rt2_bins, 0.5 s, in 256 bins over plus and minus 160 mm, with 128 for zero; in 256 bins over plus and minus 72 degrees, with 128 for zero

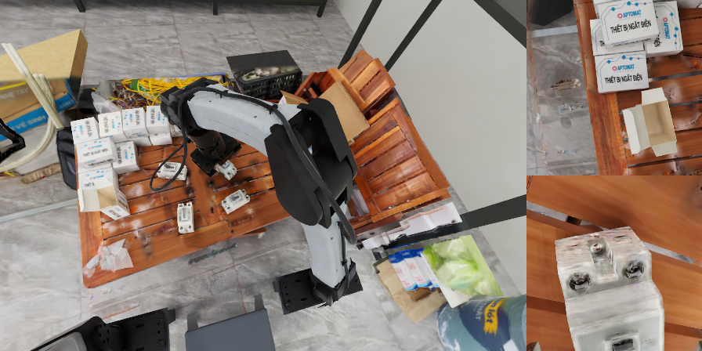R 348 -49 45, 5 -25 -97, 54 -81 24, 61. L 276 277 306, 48 -1 -88, 0 -100 1, 98. Camera 47 -5 583, 40 -24 -88, -24 -96 15

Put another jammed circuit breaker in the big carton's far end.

0 130 126 117 155 113 130 95 128 128 128 128 128 128 0
